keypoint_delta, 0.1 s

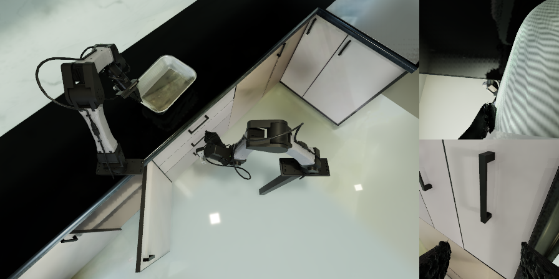R 5 1024 403, -39 54 75, -40 -83 39, 59. L -305 870 512, 51 75 -42, 61 3 79, 3. Camera 1358, 0 93 36, 100 0 0

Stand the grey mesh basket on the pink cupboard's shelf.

R500500500502504498498496502 L500491498499502504504503511
